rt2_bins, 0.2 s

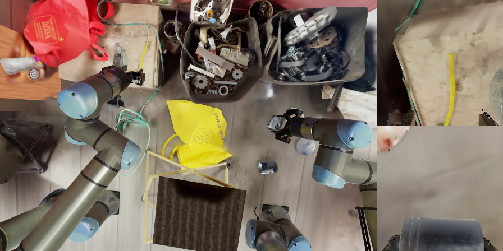R 523 -360 124, -2 17 -98, -95 31 8, 70. L 695 264 225, 46 -8 -89, 18 98 1, 60. Camera 560 18 864, -10 3 -99, 8 -100 -3

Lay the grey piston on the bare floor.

0 90 138 109 126 122 156 168 128 128 128 128 128 128 80
